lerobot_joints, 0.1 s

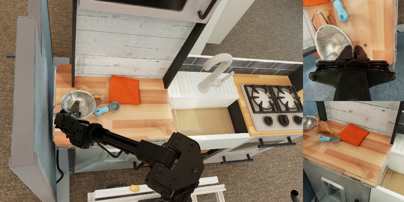R joints 52 19 18 -35 46 -6, 273 247 207, 46 -8 -88, -88 12 -47, 6. Camera -12 250 876, 44 -30 -84, -10 -95 29
{"j1.pos": 52.5, "j2.pos": 18.9, "j3.pos": 17.7, "j4.pos": -35.0, "j5.pos": 45.6, "j6.pos": -6.0, "grip.pos": 12}

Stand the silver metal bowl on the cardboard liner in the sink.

{"j1.pos": 52.5, "j2.pos": 17.5, "j3.pos": 17.4, "j4.pos": -34.5, "j5.pos": 46.6, "j6.pos": -6.7, "grip.pos": 0}
